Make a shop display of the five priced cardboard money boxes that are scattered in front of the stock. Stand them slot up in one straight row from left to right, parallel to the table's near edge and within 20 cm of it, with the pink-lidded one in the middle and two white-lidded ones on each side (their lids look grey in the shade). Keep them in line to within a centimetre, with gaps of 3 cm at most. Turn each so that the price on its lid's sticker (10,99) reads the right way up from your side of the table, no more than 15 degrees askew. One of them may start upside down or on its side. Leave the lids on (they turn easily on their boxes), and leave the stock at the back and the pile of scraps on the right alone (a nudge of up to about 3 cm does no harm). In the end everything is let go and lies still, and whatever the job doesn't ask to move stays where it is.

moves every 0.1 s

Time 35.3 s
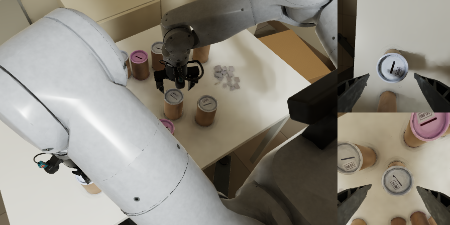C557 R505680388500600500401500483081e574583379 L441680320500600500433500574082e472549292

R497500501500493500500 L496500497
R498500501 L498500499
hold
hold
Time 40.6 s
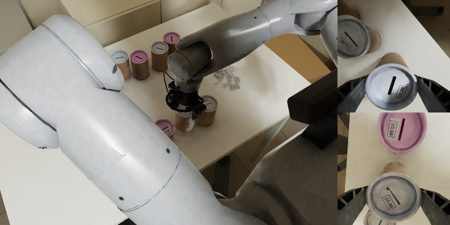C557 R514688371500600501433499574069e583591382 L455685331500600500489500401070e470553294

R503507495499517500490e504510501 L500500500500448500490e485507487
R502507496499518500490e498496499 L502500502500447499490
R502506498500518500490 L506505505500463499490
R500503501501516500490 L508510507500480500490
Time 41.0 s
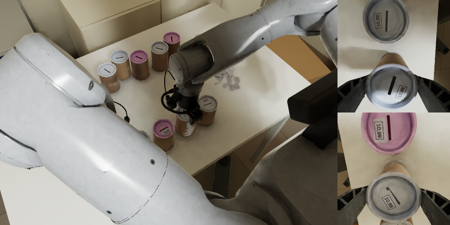C557 R514691369500600499456501590069e583591382 L456687332500600500551500414070e465556291

R500501501501509500490 L506508505500491500490
R500502501501510500490 L503508503500490500490
R501503499500514500490e494491497 L502509503501486500490
R501501500501509499490e493489497 L502507502501491500490
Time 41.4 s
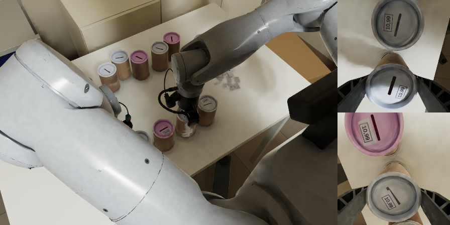C557 R515692369500600500473500596069e581588382 L458690333500600500564500423070e464560292

R499501501501508500490 L501506501500491500490
R498501500500511501490 L500506502500489500490
R500502499499511500490e495493498 L500507501500490500490e492509496
R501502500499506500490e490485495 L500504501500494500490e494507496
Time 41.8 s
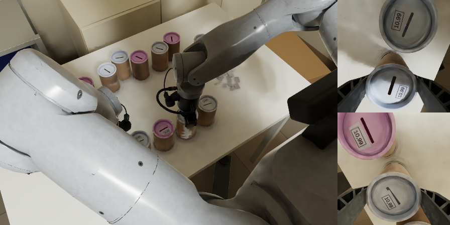C557 R515693368500600499487501599069e580587381 L458693333500600499574500433070e462562292

R499501504502504500490 L501504501501497499490
R499502502501505500490 L500504502501497500490
R499504500500505500490 L500505501500497500490
R500504499500504500490e487485493 L500504501500498500490
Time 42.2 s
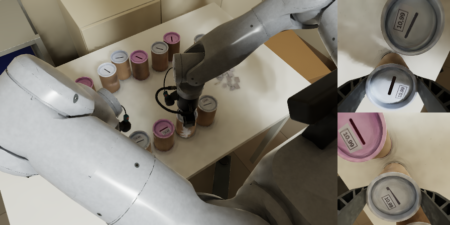C557 R514694369500600500494500600069e578585380 L458694333500600500576500436070e461564292

Re488484493 L499502501
R500499502
hold
hold
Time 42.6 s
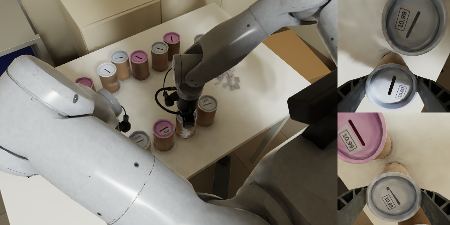C557 R514695369500600500494500600069e575581379 L458695333500600500577500436070e460564292

hold
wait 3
R500500500500500500514 L500500500500500500514
R500500500500500500514 L500500500500500500513
R500500500500500500510 L500500500500500500509
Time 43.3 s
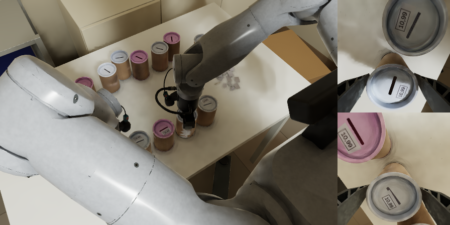C557 R514695369500600500494500600081e575581379 L458695333500600500577500436081e461564291

hold
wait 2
R500476499 L500476500
R500452499 L500452500
R501442505 L494443500
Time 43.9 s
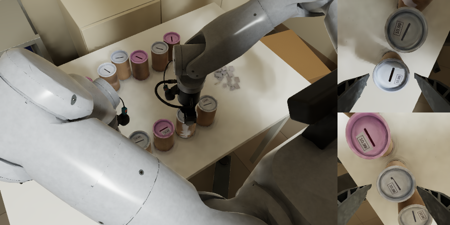C557 R515683369501600500494500600081e578574377 L458683333501600500577499436082e463557287

R506445508e516452486 L489446495
R511456510e515455484 L485457492
R514463515 L483466491
R509480509 L490482493e500494484
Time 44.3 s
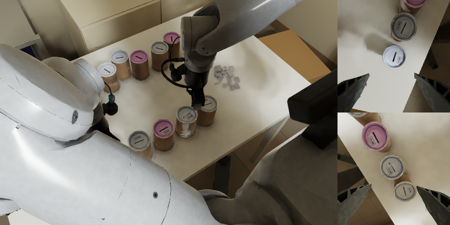C557 R519667372500600500494500600081e584560373 L452667330500600500577500436082e466548278

R503494504e504493497 L496494498e498500492
hold
hold
hold
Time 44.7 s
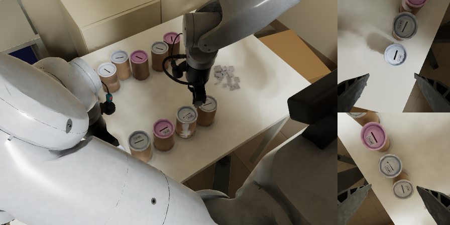C557 R520666373500600500494500600081e585559373 L452666330500600500577500436082e466548276

hold
hold
hold
hold
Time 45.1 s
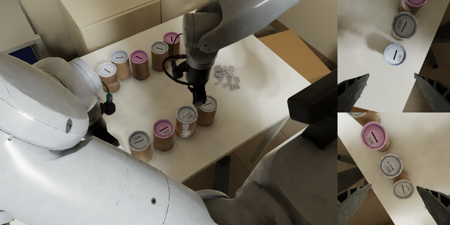C557 R520666373500600500494500600081e585559373 L452666330500600500577500436082e466548276

hold
hold
hold
hold
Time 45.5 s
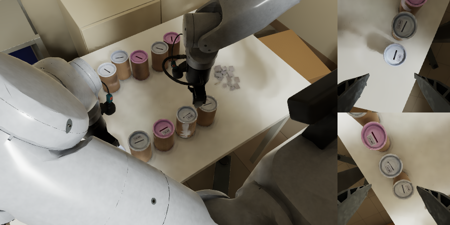C557 R520666373500600500494500600081e585559373 L452666330500600500577500436082e466548276

hold
hold
hold
hold
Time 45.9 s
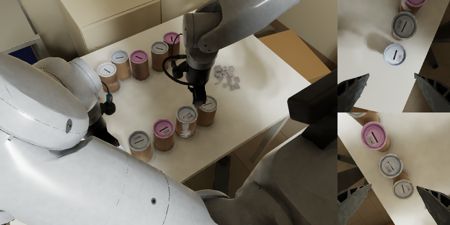C557 R520666373500600500494500600081e585559373 L452666330500600500577500436082e466548276

done
